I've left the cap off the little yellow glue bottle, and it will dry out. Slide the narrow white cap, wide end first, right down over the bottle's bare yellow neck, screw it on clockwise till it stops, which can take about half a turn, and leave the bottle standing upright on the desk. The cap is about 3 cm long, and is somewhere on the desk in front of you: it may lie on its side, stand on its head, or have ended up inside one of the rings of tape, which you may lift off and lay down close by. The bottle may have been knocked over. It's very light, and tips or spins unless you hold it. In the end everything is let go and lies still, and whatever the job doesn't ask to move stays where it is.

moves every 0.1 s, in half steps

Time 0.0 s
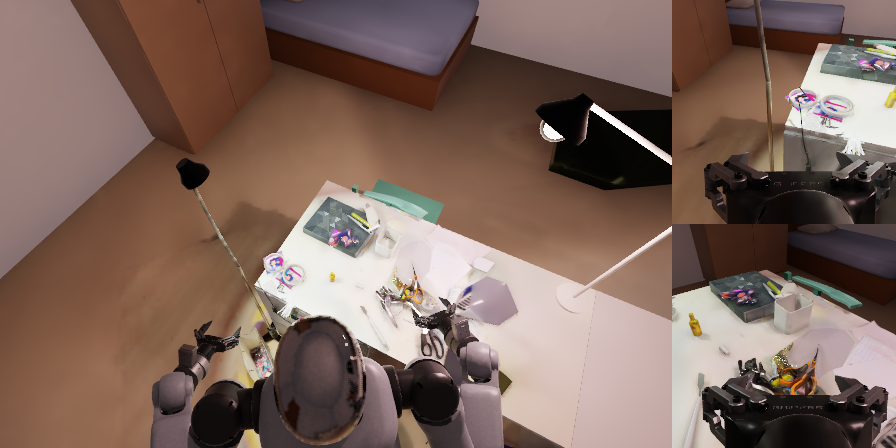C558 R570801356472557577593496537102e578762210 L403802338518558580598496481102e413754190

R494494503500500500460 L511494506500500500460
R487488508500500500460 L522490513500500500460
R469490521498494498460e543496520 L559494530502504500465e468502513
R452498529495490497469e568498536 L585504544504508499485e451510525
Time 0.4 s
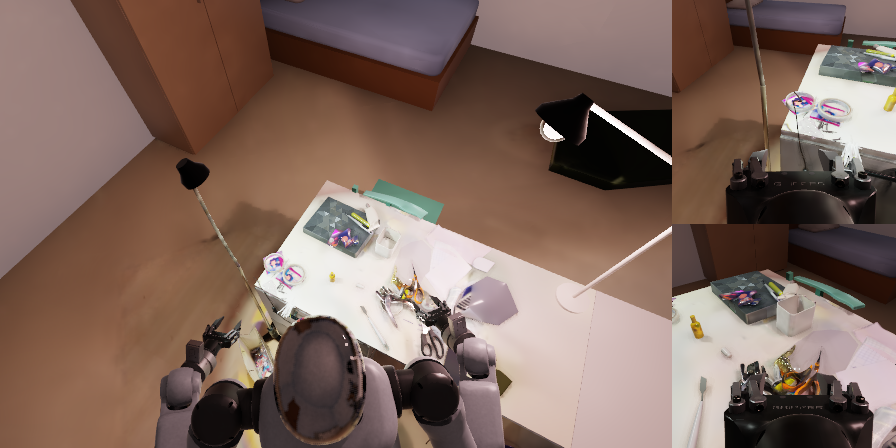C558 R567801358471558576592496538058e583762213 L410802342518557580598497480061e409756193

R442508531493480491481 L607514551505516495500
R438512531490474489490 L605520553507518495500
R442516535490472489500 L599526554508518497500
R442522535491472491500e657428618 L599530554508518497500e445540565
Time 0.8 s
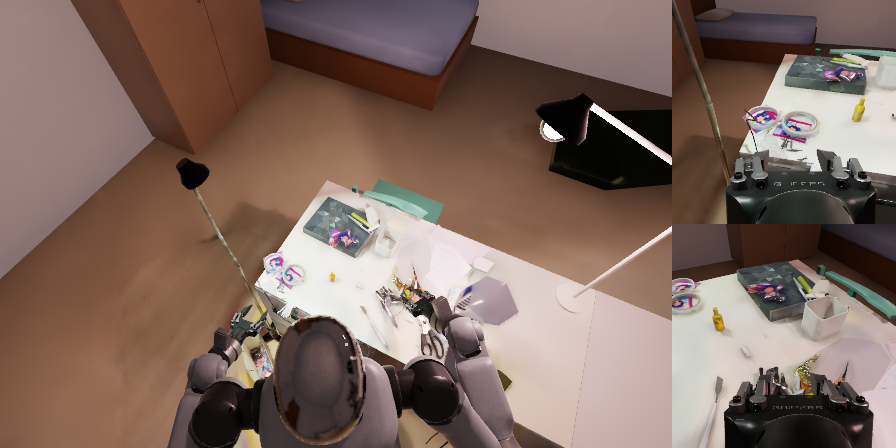C558 R554803365463565567585494553044e603760229 L431805354529552580595496468059e402764203

R446532530488470490500e643420633 L599532554507518495500e446540571
R447536526488470488500 L598538550507518495500
R450534532490472489500 L594540551508518497500
R448534532491472491500e564448644 L593542553508518497500
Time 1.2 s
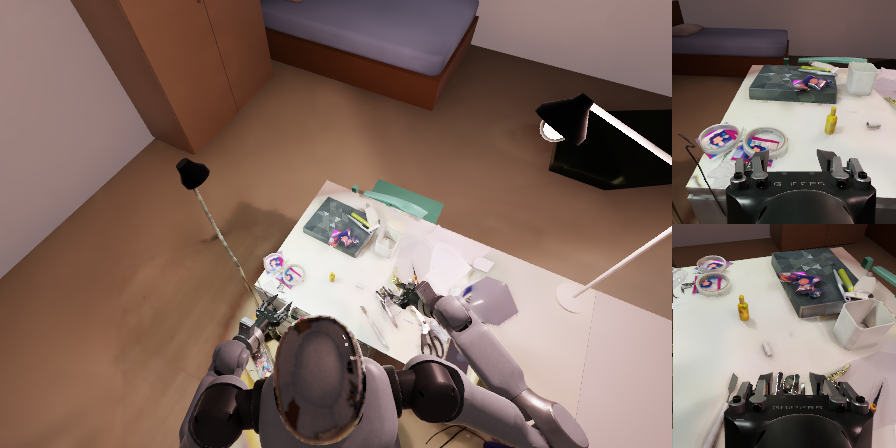C558 R542809371455572553572494570044e623750255 L451812365541546579590496456059e396774218

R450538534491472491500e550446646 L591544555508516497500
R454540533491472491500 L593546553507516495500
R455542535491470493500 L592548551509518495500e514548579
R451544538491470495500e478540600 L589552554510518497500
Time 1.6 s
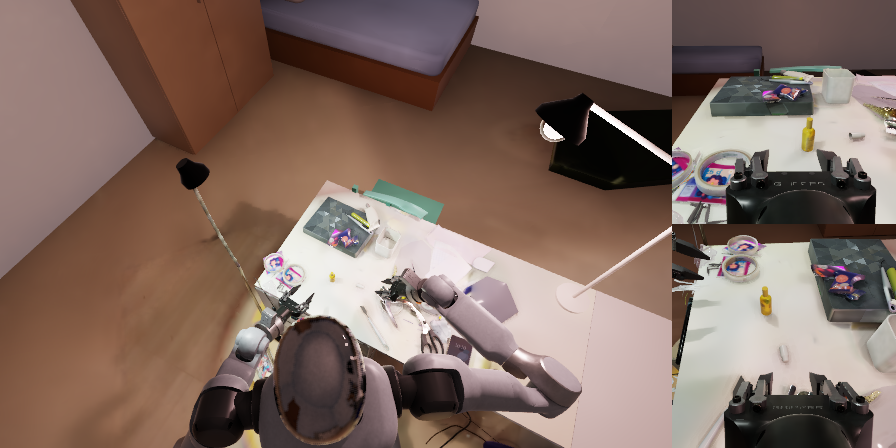C558 R534817376449577539557496582044e627747277 L468818375550540577584496446059e397784232

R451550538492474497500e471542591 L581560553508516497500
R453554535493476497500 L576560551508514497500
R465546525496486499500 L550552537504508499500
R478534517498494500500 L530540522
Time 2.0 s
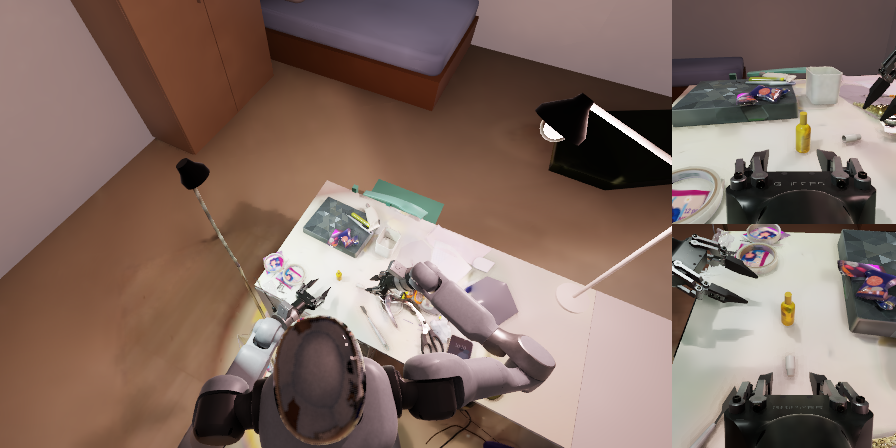C558 R524827382446580526542499591044e621756293 L483829385558534574579498438059e403791246

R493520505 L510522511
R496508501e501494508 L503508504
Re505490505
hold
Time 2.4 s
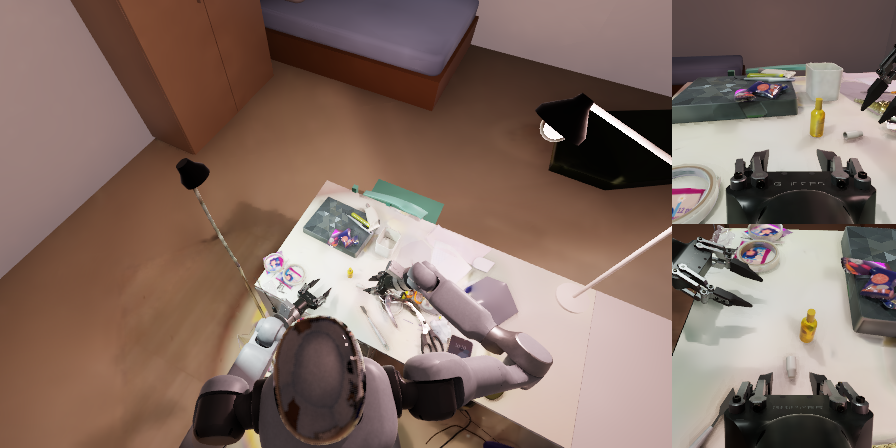C558 R523829382445580525542500591044e620756294 L484830386558535573579498438059e404792247

hold
hold
R501502504500500500490 L508502503500502500489
R499506504500500500490 L519502507500504500489
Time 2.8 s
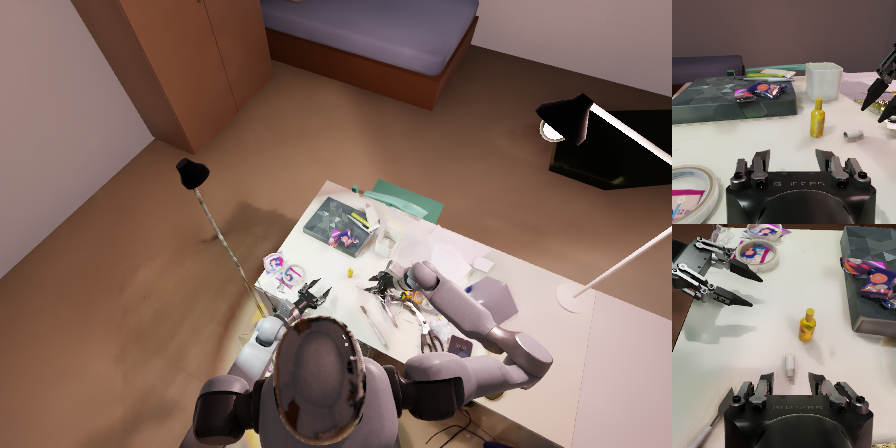C558 R523829383445580526542500591039e620756295 L485830387559534573578498438053e405793249

R494508503500500500492 L543502516500508500493
R492510501e502492512 L562506523500512500500
R491512505e500492516 L573508526500514500500
R493516507 L573510526498514500500
